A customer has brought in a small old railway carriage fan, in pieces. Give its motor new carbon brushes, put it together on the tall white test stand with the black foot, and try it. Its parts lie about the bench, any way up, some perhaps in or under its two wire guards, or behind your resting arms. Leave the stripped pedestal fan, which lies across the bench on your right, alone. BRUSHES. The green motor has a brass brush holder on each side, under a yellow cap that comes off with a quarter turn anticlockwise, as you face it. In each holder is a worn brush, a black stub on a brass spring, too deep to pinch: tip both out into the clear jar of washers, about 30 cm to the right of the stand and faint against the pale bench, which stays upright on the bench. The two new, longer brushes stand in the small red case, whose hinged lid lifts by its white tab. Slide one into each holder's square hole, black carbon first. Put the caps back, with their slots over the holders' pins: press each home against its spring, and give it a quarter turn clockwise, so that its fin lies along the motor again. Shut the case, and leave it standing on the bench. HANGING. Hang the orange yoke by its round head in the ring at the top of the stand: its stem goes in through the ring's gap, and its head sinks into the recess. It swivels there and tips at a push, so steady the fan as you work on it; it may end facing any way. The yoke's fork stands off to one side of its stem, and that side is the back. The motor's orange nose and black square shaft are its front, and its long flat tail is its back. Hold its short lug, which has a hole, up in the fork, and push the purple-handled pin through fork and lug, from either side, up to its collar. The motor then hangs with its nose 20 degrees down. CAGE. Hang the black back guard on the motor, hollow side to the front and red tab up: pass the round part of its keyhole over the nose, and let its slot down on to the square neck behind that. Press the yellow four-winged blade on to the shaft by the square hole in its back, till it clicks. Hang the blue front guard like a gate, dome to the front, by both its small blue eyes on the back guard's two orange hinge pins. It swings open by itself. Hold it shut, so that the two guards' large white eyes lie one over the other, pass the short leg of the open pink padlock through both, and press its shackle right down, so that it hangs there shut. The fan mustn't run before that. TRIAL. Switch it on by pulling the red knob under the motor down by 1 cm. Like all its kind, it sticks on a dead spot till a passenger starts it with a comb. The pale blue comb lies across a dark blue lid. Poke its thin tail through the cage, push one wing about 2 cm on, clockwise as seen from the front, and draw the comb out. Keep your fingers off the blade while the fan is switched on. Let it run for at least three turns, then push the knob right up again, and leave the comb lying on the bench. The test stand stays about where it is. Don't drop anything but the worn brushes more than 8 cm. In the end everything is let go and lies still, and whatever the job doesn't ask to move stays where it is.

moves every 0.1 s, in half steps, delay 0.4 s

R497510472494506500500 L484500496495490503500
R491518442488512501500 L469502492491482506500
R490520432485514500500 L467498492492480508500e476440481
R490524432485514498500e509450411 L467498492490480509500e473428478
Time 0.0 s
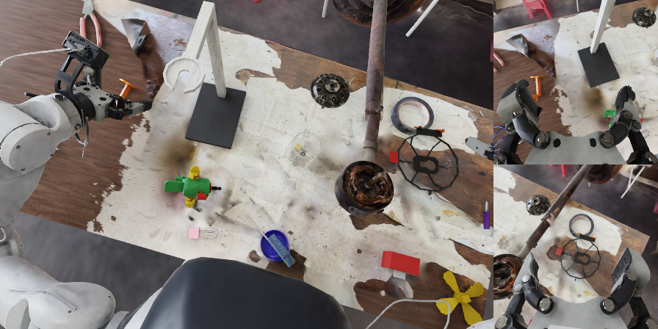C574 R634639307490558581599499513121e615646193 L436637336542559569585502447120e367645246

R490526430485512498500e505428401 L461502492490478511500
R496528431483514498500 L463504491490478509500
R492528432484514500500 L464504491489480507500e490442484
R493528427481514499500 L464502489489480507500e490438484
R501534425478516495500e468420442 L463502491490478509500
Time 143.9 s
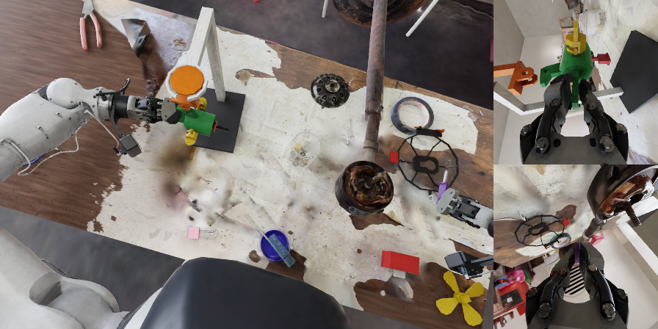C574 R610659273473581552414456524006e589571180 L461659329598518491482598506008e379613266

R455478508504500507495e495500483
R443474511505500511495e497500480
R431468514506498513495
R455478510505500509495
R453480509505500509495
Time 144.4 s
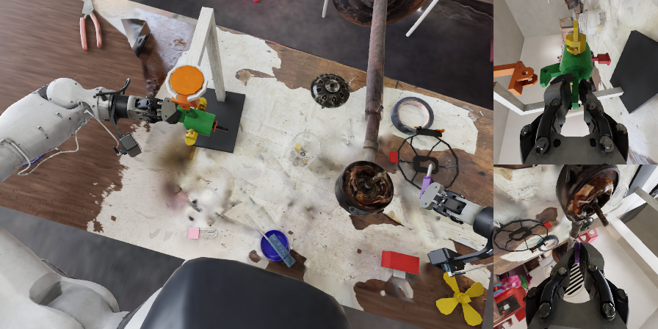C574 R597653275467577555418448523006e587570177 L461659329598518491482598506008e379613266

R441478512505500511495
R431474514505498511495
R457482509504500507495
R455484510505500509495
R442480514503500512495
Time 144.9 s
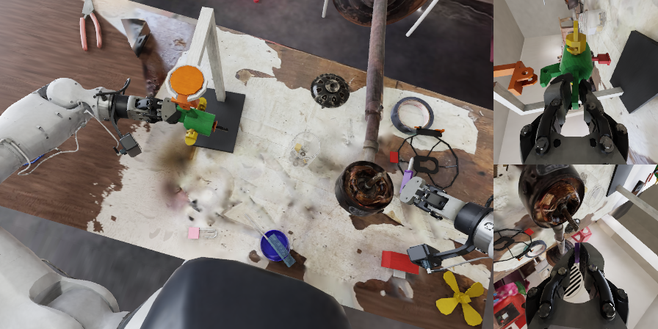C574 R583647278459570558424439521006e585570174 L461659329598518491482598506008e379613266

R431478514504500514495
R455484510505500509495e504504493
R453488509504500507495e507506496
R439484512505500511495
R426482511504498515495
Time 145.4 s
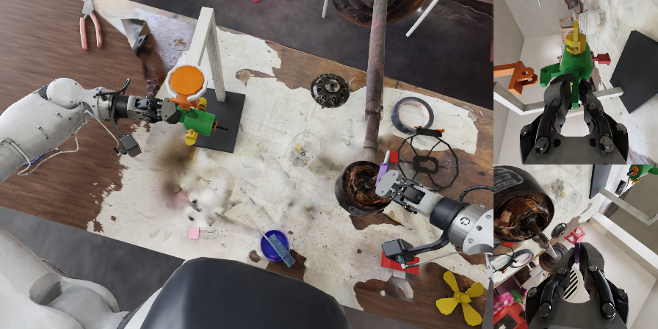C574 R568642281451564560431430518006e584569172 L461659329598518491482598506008e379613266

R453488509503498510495
R453492509503498510495
R440490514504500514495
R429492513502498514495
R453496509501498510495
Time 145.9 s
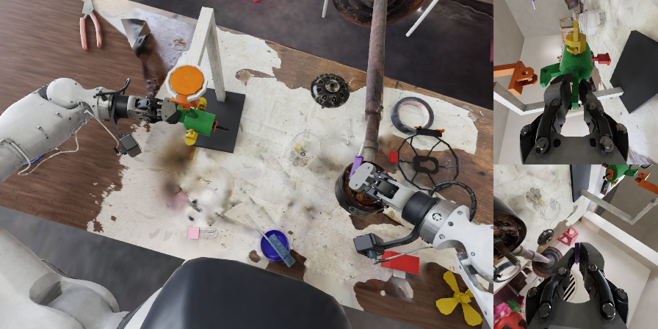C574 R554638284445557561438423515006e585570172 L461659329598518491482598506008e379613266

R453496509503500510495
R437492513504500514495
R424494510502496514495
R450498507502498508495
R453502509502498508495e511506526
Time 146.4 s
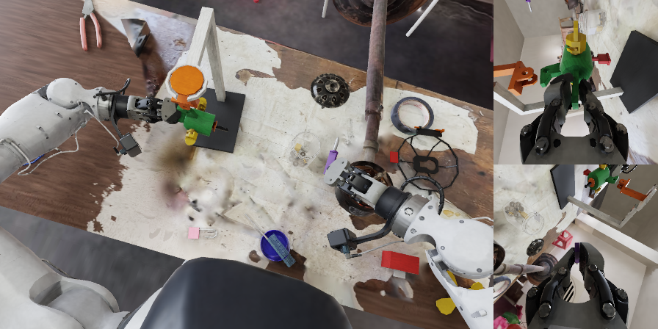C574 R540636287439550562446417513006e586570176 L461659329598518491482598506008e379613266

R439500512502500514495e512508538
R426500511502498516495
R450502507501498510495
R450504507501498510495
R437502513502498514495
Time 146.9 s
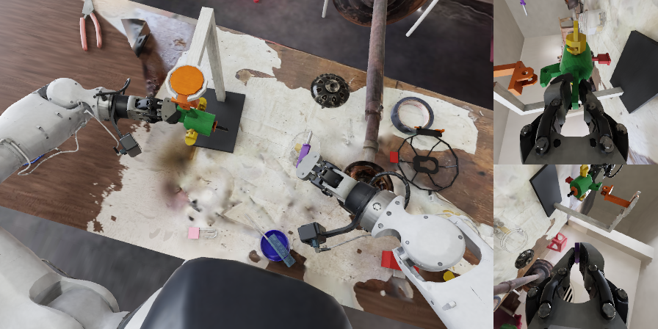C574 R525634289434541563454412510006e587570182 L461659329598518491482598506008e379613266

R426508511502496514495
R450508507500498508495
R450510507500498508495
R440506514501498512495
R429512513500496515495
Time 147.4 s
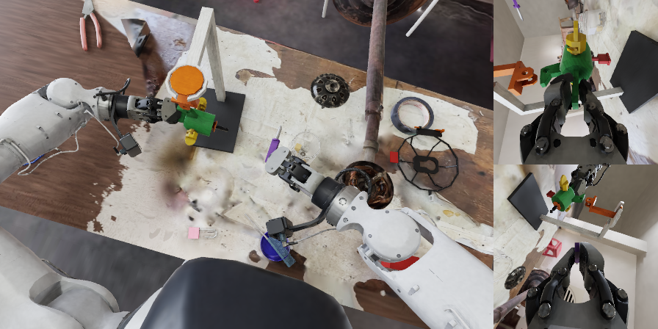C574 R509633292429531563465406507006e587571193 L461659329598518491482598506008e379613266

R451508511501498510495
R451512509500498508495
R440508514501498512495
R429514513502496514495
R451512511501498510495
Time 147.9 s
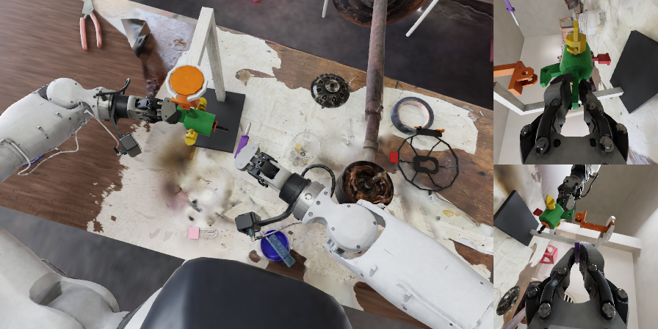C574 R495634294424523561475403505006e582572207 L461659329598518491482598506008e379613266

R451516509498498509495e482526550
R440512514501498512495e477534560
R433516512502496514495
R451514509501496510495
R461514508500498506495
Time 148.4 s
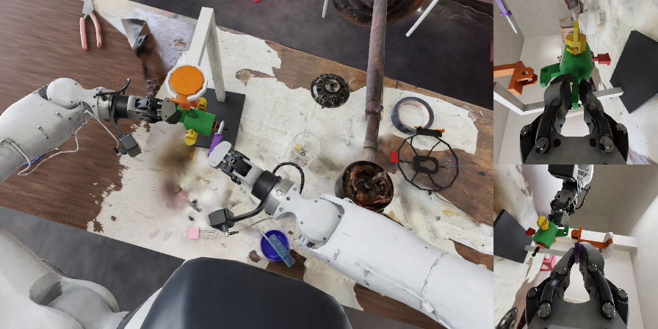C574 R481636297421514560484401503006e576575221 L461659329598518491482598506008e379613266

R463510510500500506495
R465512507500498506495e497538536
R471510508502498506495e507542533
R479506508500500506495
R483504507
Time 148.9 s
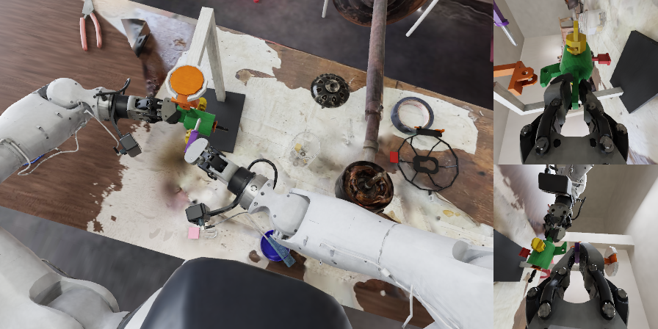C574 R468639300419506558493400501006e570582232 L461659329598518491482598506008e379613266

R485504504501500504495
R485504506e505528519
R485508504499500502495e511534518
R489504507498500507495
R493502506
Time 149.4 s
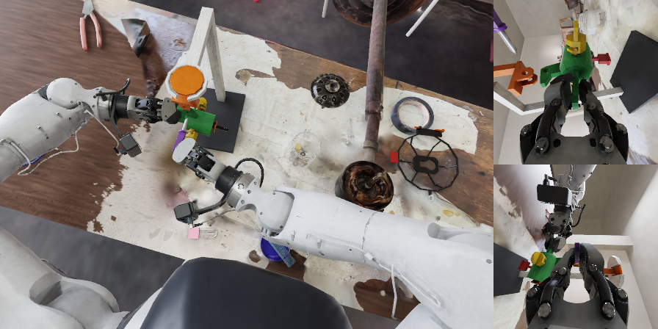C574 R462640301418502557497400500006e569588238 L461659329598518491482598506008e379613266

R497502503
hold
hold
hold
R500500508 L501490504500506500493
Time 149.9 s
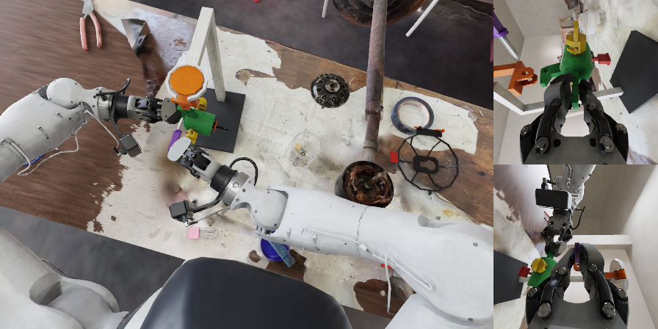C574 R459641301417500556500400501006e569593241 L461659329598518491482598506008e379612267

R500498515502502499495 L503478505499510498493
R501498510 L504484507499506498493
R501500510500502500495e510518508 L501488504
R502500514e513524509 L498488501
R503498518501504504495 L500482500
R502498516 L500482500
R501500512 L500484500
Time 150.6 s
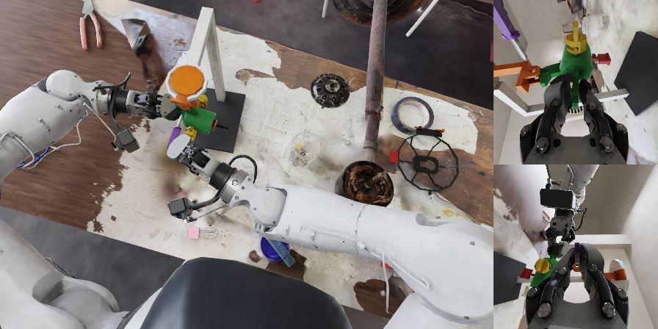C574 R458641303418500557500400500006e569594242 L462656329598517487483598506008e381612269

R502502506 L498486501
Re511514503 L498484501
Re511514503 L500484500
L500490500
L500496500
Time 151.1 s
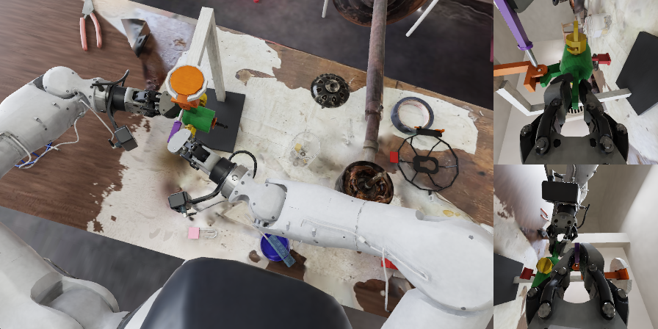C574 R459640306419498558501400499006e570597243 L462653329598517487483598506008e381611268

hold
hold
hold
hold
L498496501
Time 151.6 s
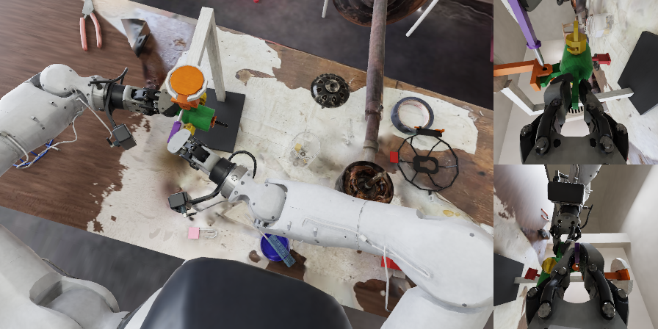C574 R459641306418498558501400499006e571599244 L462651329598517487483598506008e380611267

L498496499
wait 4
R499498504498502501495
R500496506496504501495
R503496510
R503498512
R504500514
R504500514
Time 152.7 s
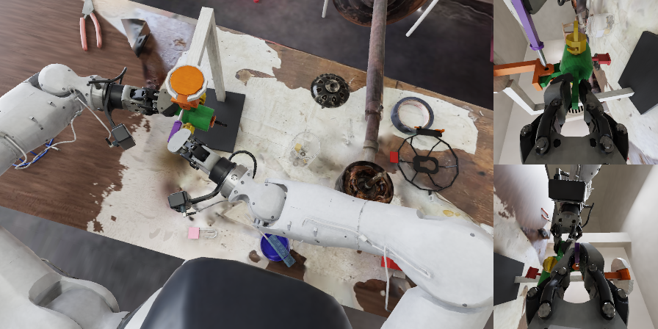C574 R459641307419499559501400500006e572599244 L461650329598517487483598506008e380611267

R504500514
R506500513
R506500515
R507500519
R508502521
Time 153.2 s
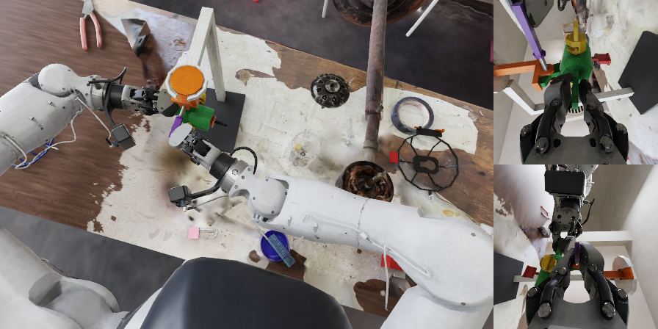C574 R460640310420499559501400500006e572599244 L461650329598517487483598506008e380611267

R503502512
R503500510
R503500512
R506502513
R505502511
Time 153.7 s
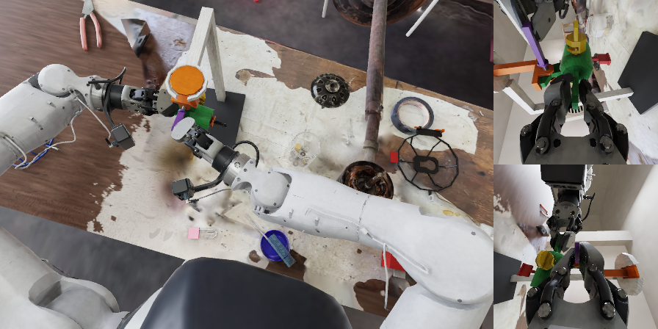C574 R461640313420499559502400500006e572601244 L461651329598517487483598506008e380611267

R502502506
R501500504
hold
hold
hold
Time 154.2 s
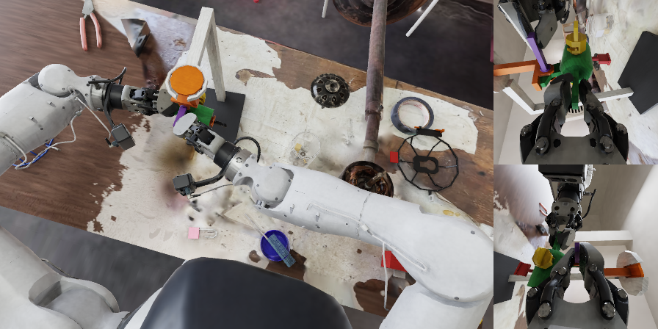C574 R461640315419499559502400500006e572601244 L461651329598517487483598506008e380611267

hold
R501502502499500498514 L500500500500500500514
R501502502499500498514 L500500500500500500514
R500500500500500500510 L500502500500500500511
L498504501
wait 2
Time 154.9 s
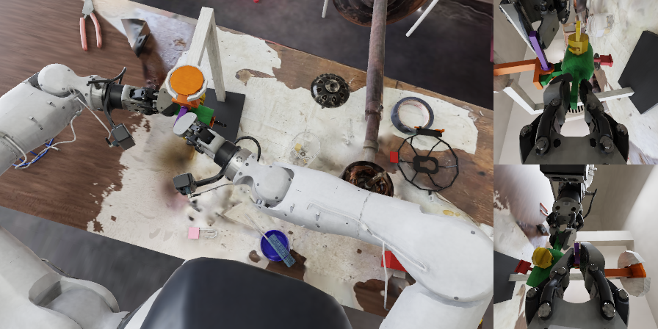C574 R462641316419500559501400501013e572601244 L461650329598517487484598506015e380611267

L498504501
R512500491 L482500503
R521500484 L468498504
R523500486 L463496508
R517500487 L469498506
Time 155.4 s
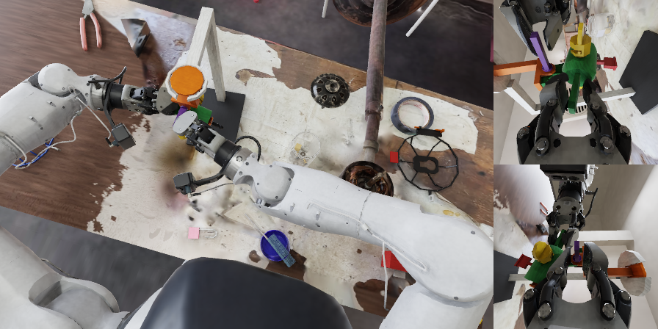C574 R462641316420500559501400501019e573601244 L462650329598517487484598507021e380611267

R516500490 L477498506
R512500491 L481498505
R511500493 L483498505
R511500493 L485500504
R511500495 L485500504
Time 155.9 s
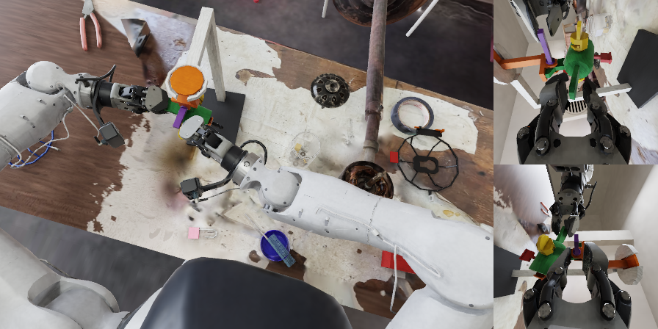C574 R466641313419499559501400501019e576600242 L455649330598517486484598507021e379611266

R509500494 L484500502
R507502494 L488500503
R503502497 L494500502
hold
hold
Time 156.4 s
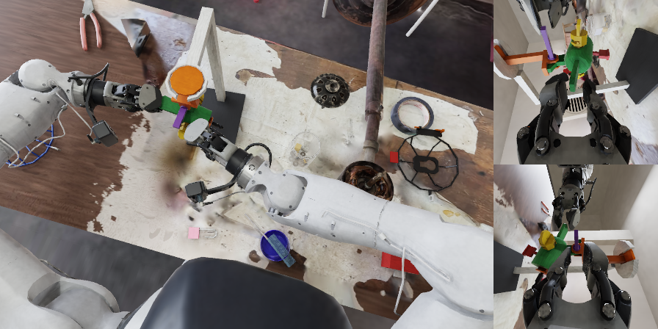C574 R468641311419500559501400501019e578599241 L452648331598517486484598507021e378612266

hold
R531492498499496490500 L485498498502490501500
R559486497499492482500 L474496495507478502500
R577476500499492480500 L469490494508474500500
R545486498499496488500 L484488494506486498500
R544494501501496487500 L491488490506488498500
R558512493497490480500 L489492489507480502500
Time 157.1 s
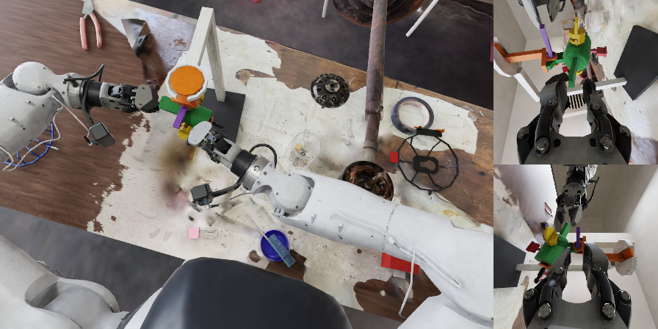C574 R472641310418504557496400501019e581598238 L449649331598519492482598507021e376612262

R577506500498490478500 L486490485508476500500
R551500503501496487500 L495486489505486497500
R551500503501496487500 L499488488506486498500
R561510494497490480500 L499494488509478502500
R577506502498492478500 L500490484510476497500
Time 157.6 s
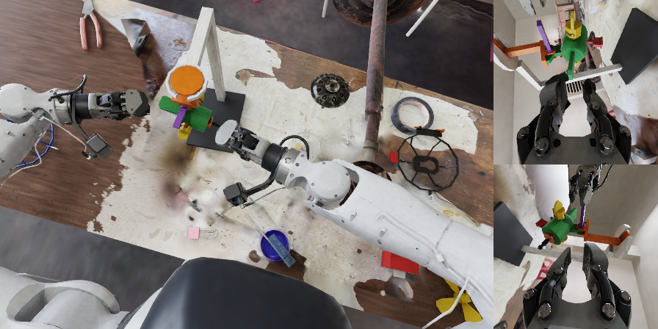C574 R487640308415519550480402503019e590592227 L444648329597521511478597509021e365617247

R551502503500496485500 L503488487506486498500
R551502503498496486500 L505490488506486500500
R561510496497490480500 L508494490509480502500
R577506502498492478500 L510496485508478500500
R550502501500496485500 L507498488504486499500
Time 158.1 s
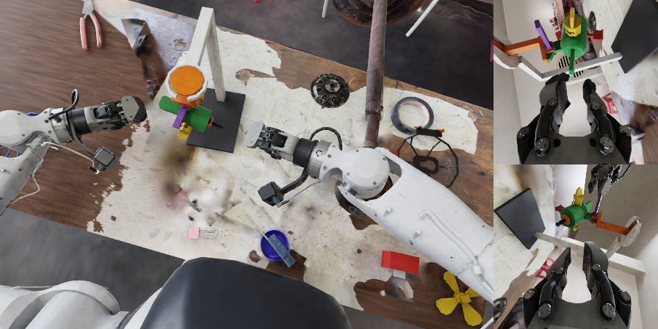C574 R501642308416533544464407502019e594589219 L443647326594520529476597510021e360631232

R550502501501494487500 L512498491504486499505
R563510496497490480500 L514502498507478502505
R577508502498492478500e493484489 L521502492507478502500
R548502502498496486500 L514502492504488501500
R548506502498496484500 L518502497504486501500
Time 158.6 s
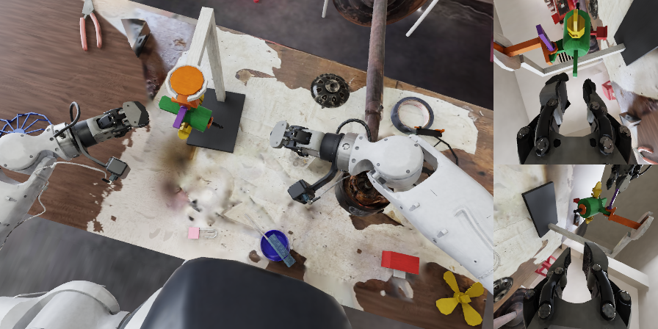C574 R515644306419546537450413500019e596587215 L445646324587519545473596511022e359639222

R561510496497490480500 L519504509507478502500
R574510499498490478500 L530506504507480502500
R548506500500494485500 L521506501502488501500
R548506500498494486500 L511504495
R561510496497490480500
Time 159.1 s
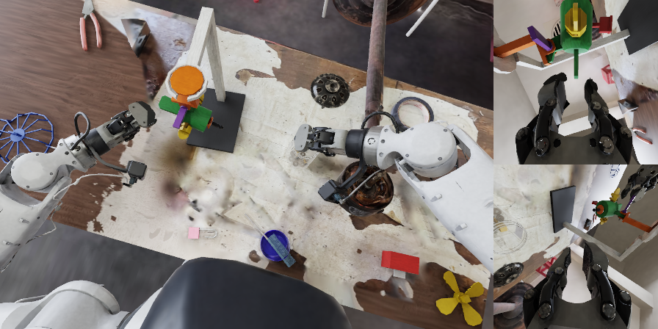C574 R530647305425560529437422498019e595585213 L448646325577517561469594512026e360642217

R574510499498492478500
R548508500498494486500
R548508500498494484500
R561512496496490478500
R574512497496490478500
